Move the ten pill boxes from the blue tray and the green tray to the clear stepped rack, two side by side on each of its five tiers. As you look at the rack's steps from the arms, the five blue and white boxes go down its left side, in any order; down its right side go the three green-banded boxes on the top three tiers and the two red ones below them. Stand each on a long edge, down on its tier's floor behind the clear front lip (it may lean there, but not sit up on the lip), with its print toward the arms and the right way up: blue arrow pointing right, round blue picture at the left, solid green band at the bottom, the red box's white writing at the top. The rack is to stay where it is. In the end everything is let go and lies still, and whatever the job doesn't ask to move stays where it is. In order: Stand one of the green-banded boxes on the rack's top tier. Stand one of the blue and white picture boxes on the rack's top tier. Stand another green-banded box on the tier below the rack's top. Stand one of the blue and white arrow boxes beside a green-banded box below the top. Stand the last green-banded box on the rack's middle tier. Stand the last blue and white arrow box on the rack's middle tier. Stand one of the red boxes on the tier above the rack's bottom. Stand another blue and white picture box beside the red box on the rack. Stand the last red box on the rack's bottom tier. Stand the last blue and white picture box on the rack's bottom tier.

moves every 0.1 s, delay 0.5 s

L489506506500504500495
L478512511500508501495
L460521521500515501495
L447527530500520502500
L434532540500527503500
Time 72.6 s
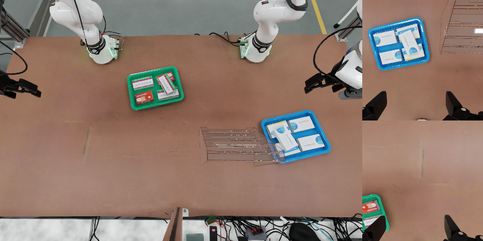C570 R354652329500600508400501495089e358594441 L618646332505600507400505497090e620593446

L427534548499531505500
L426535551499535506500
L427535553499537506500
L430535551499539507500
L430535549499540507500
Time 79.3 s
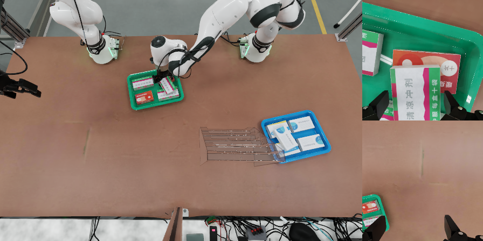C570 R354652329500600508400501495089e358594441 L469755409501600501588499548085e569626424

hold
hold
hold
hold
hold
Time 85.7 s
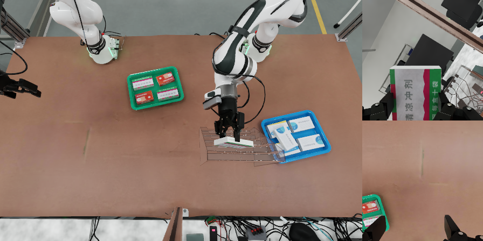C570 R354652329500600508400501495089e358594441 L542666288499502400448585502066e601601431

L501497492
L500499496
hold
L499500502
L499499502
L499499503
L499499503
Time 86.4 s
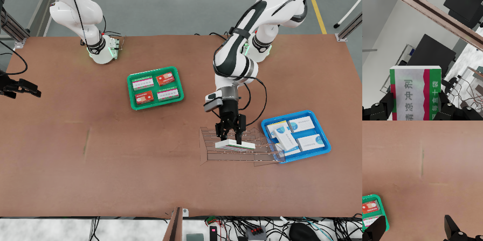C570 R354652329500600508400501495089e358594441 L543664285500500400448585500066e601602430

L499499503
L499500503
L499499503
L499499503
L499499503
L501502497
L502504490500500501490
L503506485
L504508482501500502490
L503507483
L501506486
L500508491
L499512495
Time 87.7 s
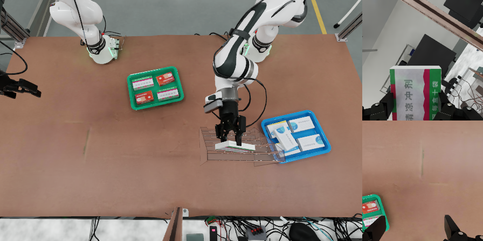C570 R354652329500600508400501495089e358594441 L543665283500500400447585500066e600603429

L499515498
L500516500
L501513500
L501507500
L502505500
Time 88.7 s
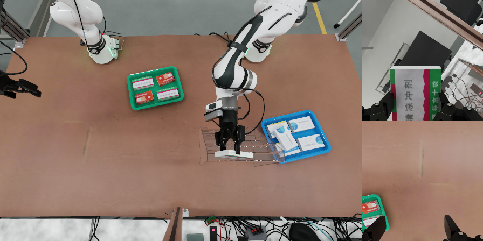C570 R354652329500600508400501495089e358594441 L543673278499503400446584503066e598607423

L501500502
L501498503
L500497503
L500497503
L500497503
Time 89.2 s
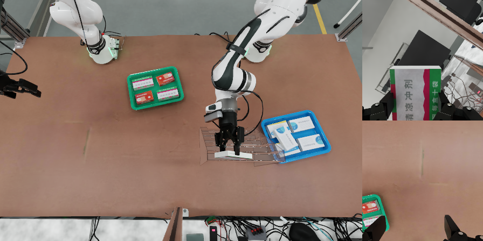C570 R354652329500600508400501495089e358594441 L543676277499503400446584503066e598608422

L500497503
L500497503
L500498503
L501499503
L501501503
L502501503
L501501503
L501501503500500500515
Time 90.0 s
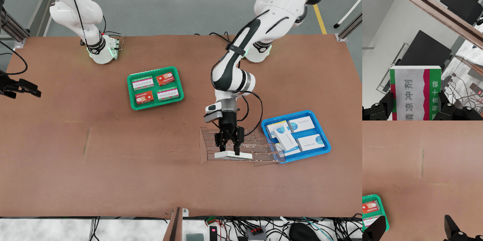C570 R354652329500600508400501495089e358594441 L543676277499502400446584502066e598608422

L501501503500500500515
L501501502500500500515
L501501502500500500512
L501501502
L501501502
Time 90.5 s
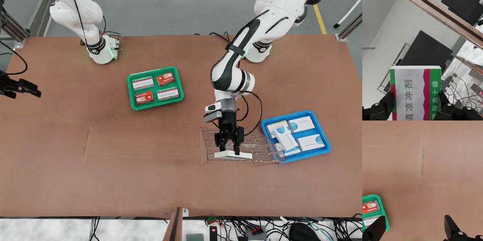C570 R354652329500600508400501495089e358594441 L543676277500501400446584501066e598608422

L501501502
L501501502
L501501502
L501500502
hold
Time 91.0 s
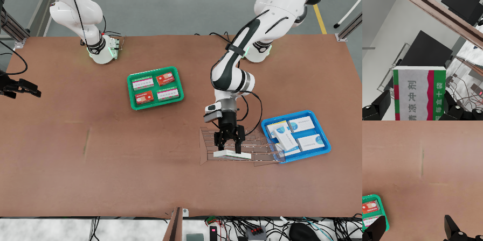C570 R354652329500600508400501495089e358594441 L543676277500501400446584501081e598608422

hold
L500498501
L500498505
L500498509
L501498516
L501498523
L505497534
L509495544
L524498555509499506500
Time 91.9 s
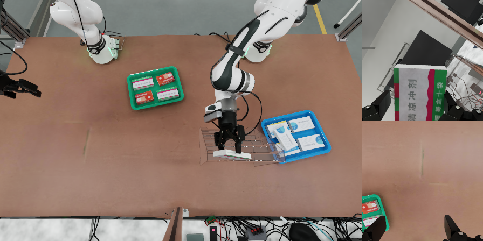C570 R354652329500600508400501495089e358594441 L543676278500501400446584501081e598608422

L537499562516497513500
L556504564526491519500
L570507564532486522500
L576510555534480522500
L576512547534477520500
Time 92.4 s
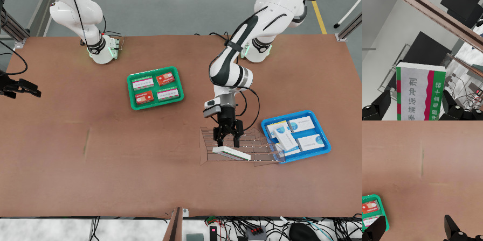C570 R354652329500600508400501495089e358594441 L543677285499501400446584501081e599605426

L569516538531475518500
L560519530529474517500
L557523524528472517500
L556525520527471518500
L561526515526470521500
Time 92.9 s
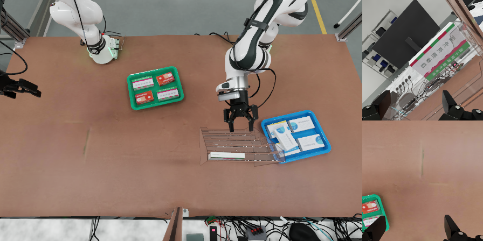C570 R354652329500600508400501495089e358594441 L562682304509533406426565516081e609595442

L565527511525469523500
L569530506523472526500
L570533500522475528500
L570537491521480528500
L569540483519484528500
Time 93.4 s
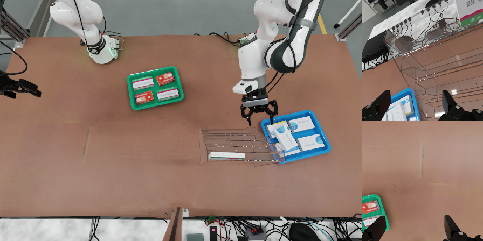C570 R354652329500600508400501495089e358594441 L587692315530568433409542503081e615593448

L565540474517488524500
L561540468515490520500
L551538464513492514500
L543535462512493511500
L533531462509494507500
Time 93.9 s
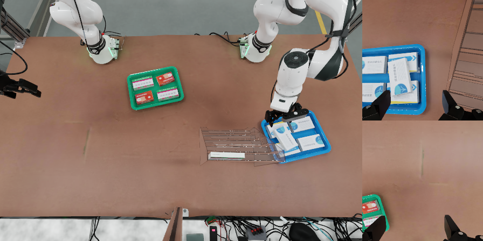C570 R354652329500600508400501495089e358594441 L615706321521593470404514477081e619594445

L527527463507495506500
L519522467504496505500
L515518470503497505500
L509513474501499504500
L506509477499500504500
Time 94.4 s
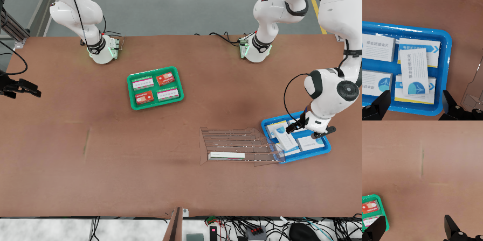C570 R354652329500600508400501495089e358594441 L639721318505600493407502464081e621600428

L502505480498501504500
L500502482497501505500
L499499483497501505500
L499497484496501505500
L499496484496501504500
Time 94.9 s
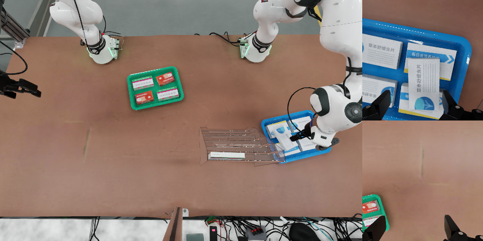C570 R354652329500600508400501495089e358594441 L647731313504600503409505458081e623608415

L499496484496501504500
L499495484496501504500
L499495484496501504500
L499496484496501504500
L499496484496501504500
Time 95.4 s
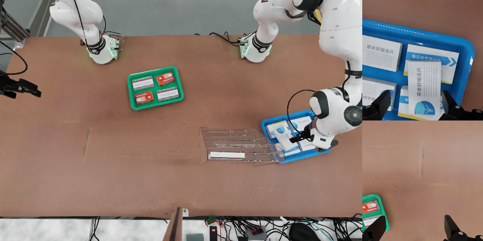C570 R354652329500600508400501495089e358594441 L647733312504600504410505458081e623610413

L499495484496501504500
L499496484496501504500
L499496484496501504500
L499496484496501504500
L499495484496501504500
L499509482496501504509
L501523481497501503509
L501534480497501503509
L501540479497501503500
L501538479497501503500
L501531480497500503500
L500519481497500503500
L499513482496501503500
L499510483496501503500
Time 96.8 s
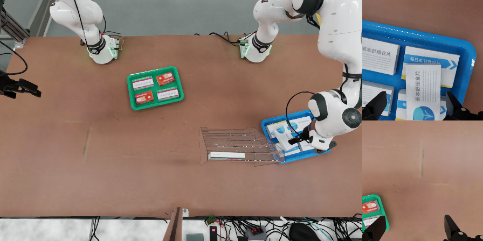C570 R354652329500600508400501495089e358594441 L648738311502600503410503457090e623612411

L498508484496501503500
L499508485496501503500
L499509485496501503500
L499509485496501503500
L499509485497501503500
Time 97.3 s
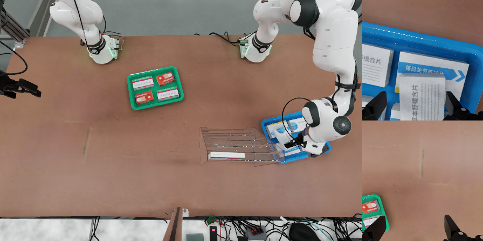C570 R354652329500600508400501495089e358594441 L649750309503600504410504457090e624619404

L499509485497501503500
L498506485497501503500
L498504485496501503500
L498501486496501503500
L498499486496500503500
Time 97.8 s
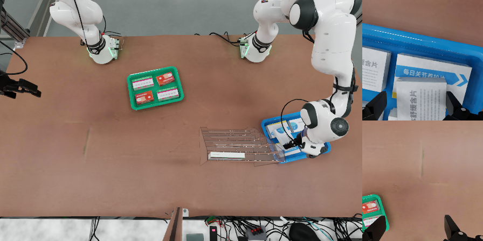C570 R354652329500600508400501495089e358594441 L649753309503600503410504457090e624620403

L498499487496500503500
L498499487496500503500
L498499488497501503500
L498499488497501503500
L498499488497501503500
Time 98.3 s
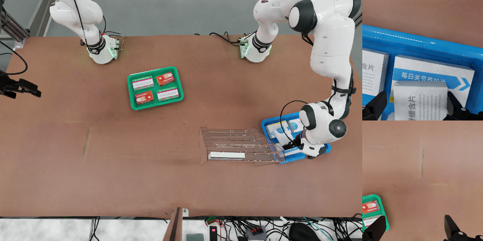C570 R354652329500600508400501495089e358594441 L649755308503600504410504457090e624622402

L498499488497501503500
L498499488497501503500
L499500490497500503500
L500501493
L500501496
L499501498
L499500498
L498500498
hold
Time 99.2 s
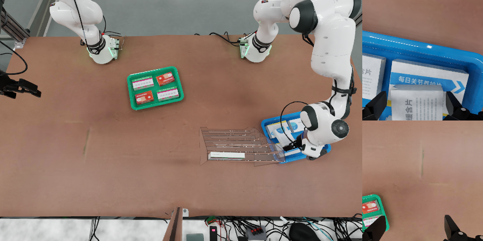C570 R354652329500600508400501495089e358594441 L649755306500600501409501458090e625623401

hold
L499500499499500500460
L499500499499500500460
L500500500500500500460
L499500500500500500460
L499501500500500500460
L499501500500500500460
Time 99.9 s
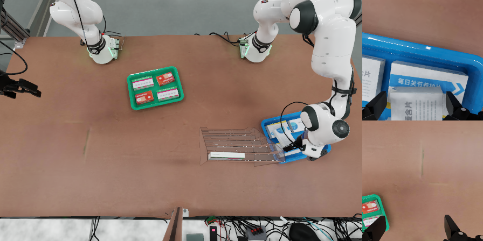C570 R354652329500600508400501495089e358594441 L649755305500600501409500458090e625623401

L499501500500500500460
L499501500
L499501500
L499500500
L499500500
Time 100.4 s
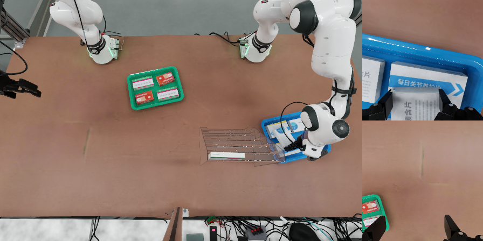C570 R354652329500600508400501495089e358594441 L649755305500600500409500458069e625623401

L499500500
hold
L499496501
L499492501
L497480501
L495468503
L488450507496507499490
L481434512493514499490
L469419520487523494490
L460410528482529490490
L452410535480532482490
L446414539480534477490
L445425538482532474490
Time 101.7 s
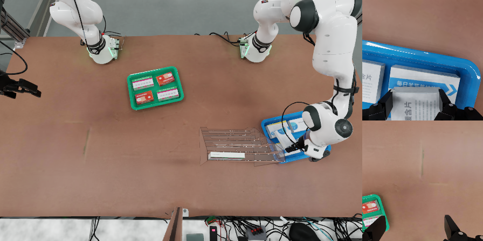C570 R354652329500600508400501495089e358594441 L647749302500600497408498460069e624620404

L448435535483530473490
L451444528483529473490
L454449523483530473490
L455452518482532475490
L455454514481533476490
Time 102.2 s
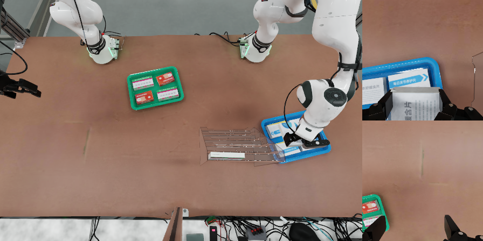C570 R354652329500600508400501495089e358594441 L633720302512595472401511496069e620603423

L457457512480533478490
L458459511479531479490
L458461510479530481490
L457461508478528482490
L452459504475528480490
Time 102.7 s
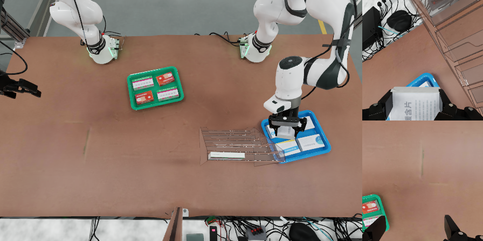C570 R354652329500600508400501495089e358594441 L613700305527578444418549529069e618595440

L447455499471528479490
L443453492469524478490
L439454488468521479490
L443461485472516480490
L448470482475512482490
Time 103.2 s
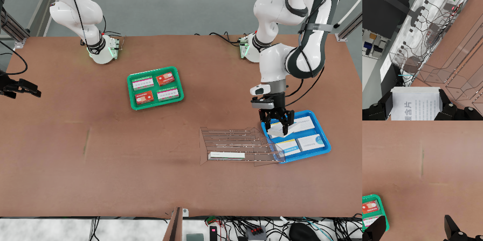C570 R354652329500600508400501495089e358594441 L597687304518554418450577540069e618593446

L457481477481508485490
L462486473484506486490
L469491470490505490490
L475493470493504494490
L481495475496504497490
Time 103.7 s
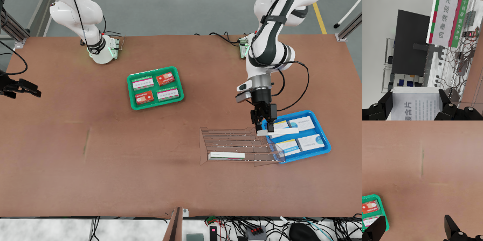C570 R354652329500600508400501495089e358594441 L577672299505518402485597517069e615593446

L485494479496504498490
L489495486497504498490
L492495490497504498490
L493494494497504498490
L495494497498504498490
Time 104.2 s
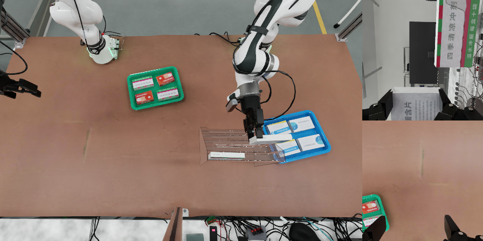C570 R354652329500600508400501495089e358594441 L567669290503504400497600504069e609597438

L495494498498504498490
L496494499498504498490
L496494499498504498490
L496494499498504498490
L496494499498504498490
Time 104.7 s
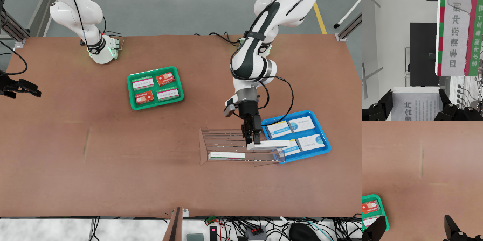C570 R354652329500600508400501495089e358594441 L565669286503503400498600503069e607599434

L496494499498504498490
L497495499498503499490
L498497500
L498499501
L498499501
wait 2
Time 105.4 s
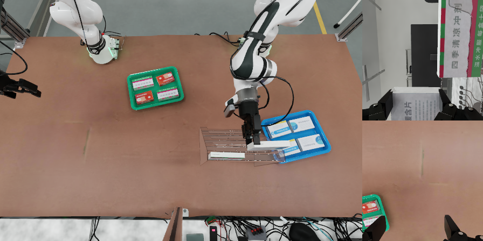C570 R354652329500600508400501495089e358594441 L564668285501502400500600502069e607599434

hold
hold
hold
hold
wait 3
L501502495
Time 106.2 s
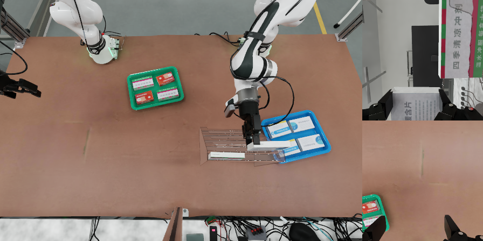C570 R354652329500600508400501495089e358594441 L564668285500501400501600501069e607599434

L502503488500502500490
L503505483
L504507479500502500490
L503509480
L501509482
L499512487
